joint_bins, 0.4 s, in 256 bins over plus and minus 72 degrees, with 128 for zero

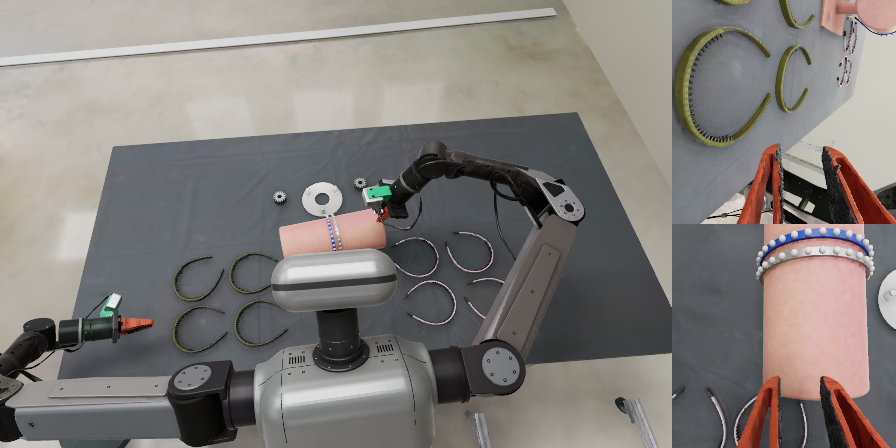R joints 46 138 -70 17 -67 -32, 431 -140 271, -4 47 -88, 99 11 1, 21. L joints 1 94 -102 -75 73 40, 246 499 133, 14 -88 -46, 7 -45 89, 22. Camera -95 10 1200, 48 -3 -88, -10 -99 -2

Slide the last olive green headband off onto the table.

128 128 128 127 128 128 57 128 128 127 128 128 128 56
